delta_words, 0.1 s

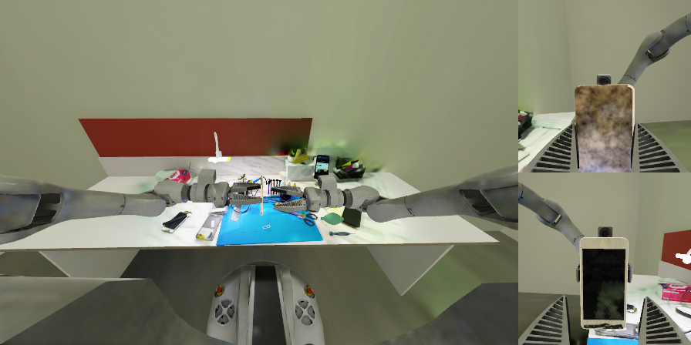R 64 362 443, -100 0 1, 1 -5 100, 89. L -2 337 440, 100 0 -1, -1 5 -100, 67. Base. Camera 592, 0 50 87, 100 0 0

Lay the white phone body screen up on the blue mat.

R left 17 down 2 near 2 tipaway 0 open 2 L right 0 close 12 B500500500
